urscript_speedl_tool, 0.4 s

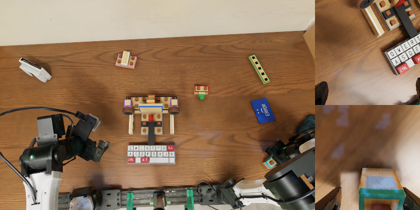R 463 892 100, -3 100 0, 61 2 -79, 58. L -219 710 145, 34 86 38, 88 -14 -46, 92. Camera 911, -1 94 35, 100 1 0

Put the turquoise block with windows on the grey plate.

speedl(in_tool([-0.002, 0.004, 0.001, 0.01, 0.00, 0.02]), a=5) # right
rq_move(92) # right
speedl(in_tool([0.000, 0.000, 0.000, 0.00, 0.00, 0.00]), a=5) # left
rq_move(2) # left
